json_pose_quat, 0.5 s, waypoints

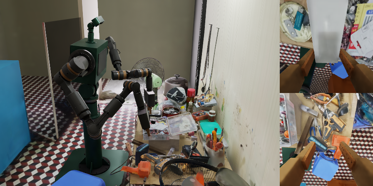R 436 -438 217, 26 3 -97, 12 -99 0, 39. L 416 -72 185, 2 -1 -100, 30 -95 1, 39. Camera 525 -1776 939, -10 93 -34, 99 10 0
{"right": {"position": [0.436, -0.438, 0.217], "rotation": [0.006, -0.990, -0.060, -0.130], "gripper": 0.039}, "left": {"position": [0.416, -0.072, 0.185], "rotation": [0.006, 0.988, 0.153, 0.010], "gripper": 0.039}}

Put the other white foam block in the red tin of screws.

{"right": {"rotation": [0.005, -0.990, -0.060, -0.131]}, "left": {"position": [0.514, 0.078, 0.158], "rotation": [0.013, 0.960, 0.278, 0.031], "gripper": 0.030}}
